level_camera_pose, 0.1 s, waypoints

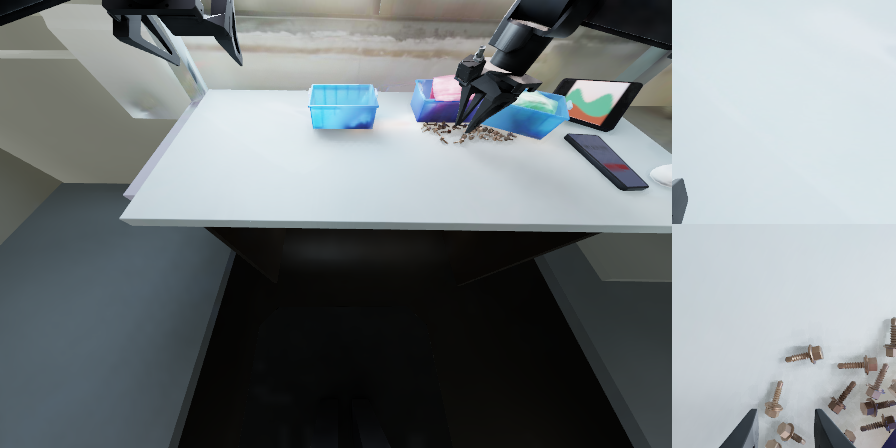R 263 229 366, -15 99 -6, -43 -1 90, 25. L -206 124 377, -1 88 47, 100 1 0, 99. Base. Camera 273, 0 87 50, 100 0 0
R566557342485599494457499590025 L449531344499588547600501500099 B500500500

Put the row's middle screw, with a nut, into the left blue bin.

R566558341485599494458500591026 L449531344500588548600500499099 B500500501
